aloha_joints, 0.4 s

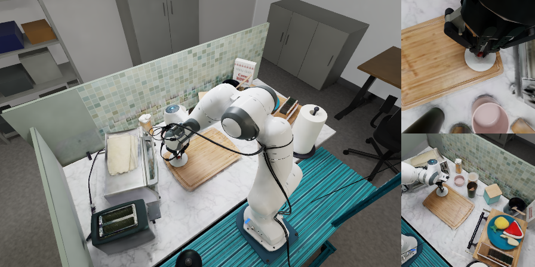R joints 7 18 8 -129 -3 145 37, 520 142 46, 0 0 -100, 33 94 0, 20. Camera -148 445 1100, 54 -37 -76, -57 -82 0
[0.120, 0.308, 0.133, -2.254, -0.060, 2.537, 0.641, 0.22]

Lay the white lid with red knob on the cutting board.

[0.120, 0.318, 0.132, -2.242, -0.066, 2.534, 0.642, 0.00]
